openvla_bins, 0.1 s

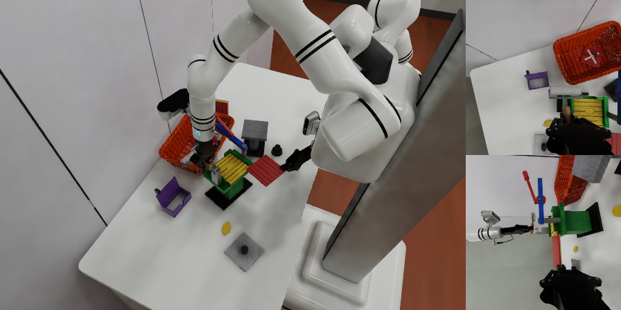R 160 43 962, -84 46 -30, 5 62 79, 5. L -82 27 880, -5 59 81, 66 -59 47, 15. Camera 912, 0 -64 -77

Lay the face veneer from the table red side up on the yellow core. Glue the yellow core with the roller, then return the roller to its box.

117 136 126 126 125 125 0 121 144 141 130 124 127 0
